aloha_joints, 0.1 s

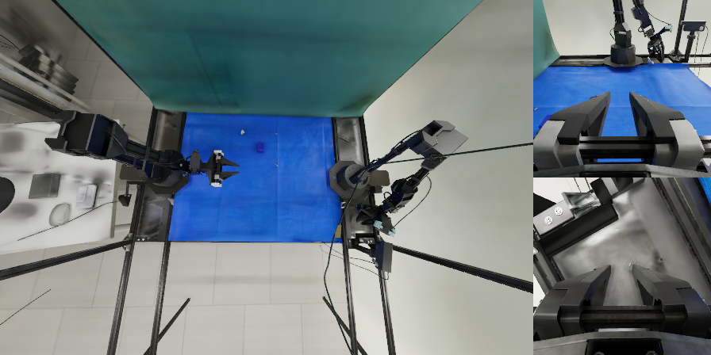R joints 128 -11 71 -64 30 123, -219 -522 15, -47 20 -86, 46 89 -4, 23. L joints 0 2 72 0 -76 0, 1 107 164, 1 -100 3, -100 -1 -1, 19. Camera -163 2 786, 21 -4 -98, 2 -100 5
[-0.004, 0.034, 1.258, 0.001, -1.333, 0.004, 0.33, 2.228, -0.187, 1.234, -1.111, 0.516, 2.142, 0.40]

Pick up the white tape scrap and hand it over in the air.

[-0.003, 0.038, 1.266, 0.002, -1.337, -0.002, 0.32, 2.195, -0.204, 1.260, -1.137, 0.508, 2.137, 0.40]
